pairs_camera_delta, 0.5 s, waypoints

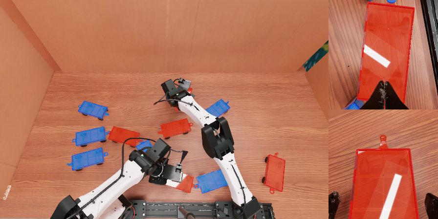R 104 -82 998, 29 -21 93, 91 36 -21, 97. L 14 285 757, 43 52 74, -21 85 -48, 0. Camera 890, -2 -48 -88

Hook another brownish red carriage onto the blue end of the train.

R: position x=+2 y=+12 z=+13 rotation rx=-1.0 ry=+0.3 rz=-0.3 grip=+1 | L: position x=+0 y=+0 z=+4 rotation rx=+0.2 ry=+0.0 rz=-0.1
